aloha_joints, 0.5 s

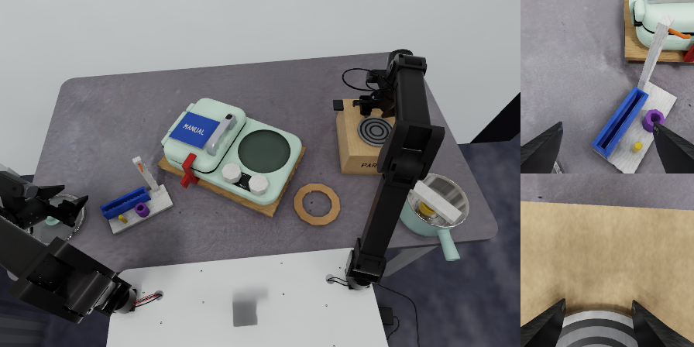R joints -18 122 114 -67 -3 -11, 451 -444 121, 25 -3 -97, -12 -99 0, 51. L joints 59 67 58 -75 54 83, 222 387 199, 69 -38 -61, -48 -88 0, 71. Camera -146 -44 865, 50 -3 -87, -9 -100 -1
[1.021, 1.161, 1.009, -1.302, 0.940, 1.455, 0.81, -0.318, 2.122, 1.996, -1.176, -0.059, -0.194, 0.58]

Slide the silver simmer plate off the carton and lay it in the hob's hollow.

[1.021, 1.161, 1.009, -1.302, 0.940, 1.455, 0.82, -0.336, 2.004, 1.804, -1.225, -0.034, -0.219, 0.59]
